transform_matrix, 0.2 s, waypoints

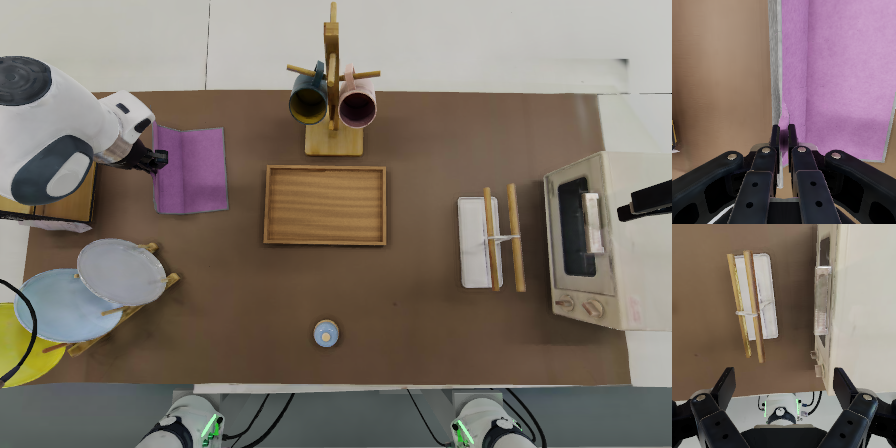R 520 -452 356, -16 -1 -99, -7 -100 3, 87. L 664 437 120, 0 19 -98, 7 -98 -19, 9. Camera 467 0 757, 11 1 -99, 0 -100 -1
right matrix: 0.984 -0.073 -0.163 0.520 -0.077 -0.997 -0.014 -0.452 -0.161 0.026 -0.987 0.356; gripper: 0.087
left matrix: 0.997 0.072 -0.005 0.664 0.072 -0.980 0.188 0.437 0.009 -0.187 -0.982 0.120; gripper: 0.009

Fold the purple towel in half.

left matrix: 0.995 0.093 -0.023 0.673 0.096 -0.984 0.151 0.370 -0.008 -0.153 -0.988 0.113; gripper: 0.000
